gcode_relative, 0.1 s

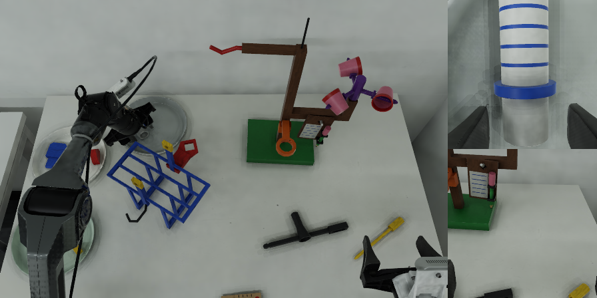R 190 -296 213, 94 -2 -34, -1 -100 3, 87. L 545 218 38, 32 -18 -93, 52 -79 33, 47. Camera -12 5 912, 50 0 -87, 0 -100 0

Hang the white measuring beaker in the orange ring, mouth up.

T1 G91 G1 X0.0 Y0.0 Z0.0 A0.0 B0.0 C0.0 S88.2
T2 G91 G1 X0.0 Y0.0 Z0.0 A0.0 B0.0 C0.0 S45.8
